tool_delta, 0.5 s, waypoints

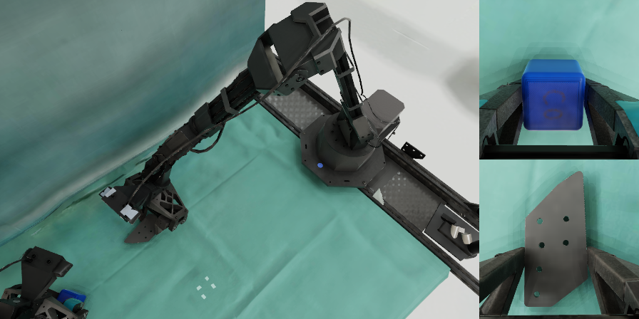R -214 698 192, -34 84 -43, -79 0 61, 47. L -359 699 27, 9 96 25, 95 0 -31, 39. Camera 724, -1 89 46, 100 1 0

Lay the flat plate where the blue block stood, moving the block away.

R491498509501498501510 L498500503500500500517
